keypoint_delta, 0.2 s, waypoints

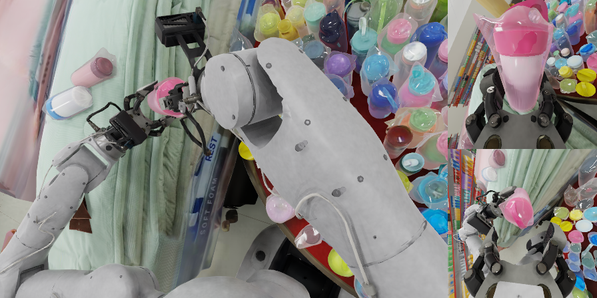R -278 416 188, -77 58 28, 64 67 38, 100. L -374 479 223, 74 25 62, 30 70 -64, 67. Camera 977, -43 88 18, 90 44 0

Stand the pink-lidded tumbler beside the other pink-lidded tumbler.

R496496500497497499502503502 L504501501495486512506514487
